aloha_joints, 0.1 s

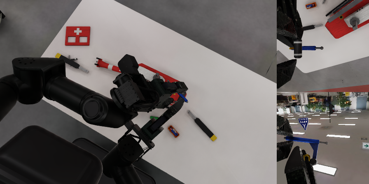R joints -5 -13 61 -94 37 75 -69, 422 -149 297, 87 -31 38, -38 8 92, 10. L joints -48 16 -74 -121 125 -56 75, 424 -128 326, 44 -45 -78, 71 -35 61, 47. Camera 168 -121 1179, 23 13 -97, 49 -87 0
[-0.832, 0.283, -1.295, -2.104, 2.176, -0.980, 1.312, 0.50, -0.094, -0.233, 1.062, -1.643, 0.646, 1.305, -1.202, 0.11]

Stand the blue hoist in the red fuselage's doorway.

[-0.861, 0.290, -1.320, -2.088, 2.247, -0.997, 1.252, 0.38, -0.094, -0.233, 1.062, -1.644, 0.646, 1.305, -1.202, 0.00]
